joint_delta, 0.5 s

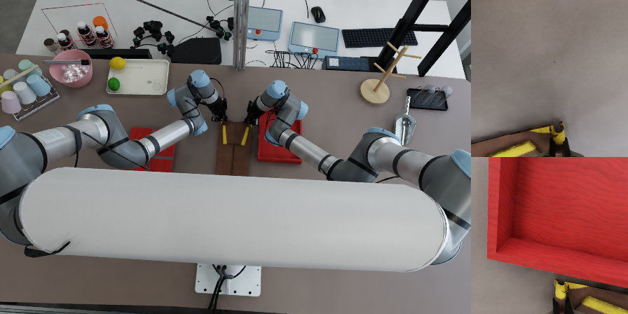R joints 44 -34 41 -41 127 147, 649 -53 29, 0 35 -94, -98 -19 -7, 11. L joints -45 -154 -29 -144 -133 -138, 655 60 29, -5 -34 -94, 94 -33 7, 11. Camera -140 -2 1443, 39 0 -92, 4 -100 2

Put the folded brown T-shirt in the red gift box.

R500499505494500499490 L501498503499500499489
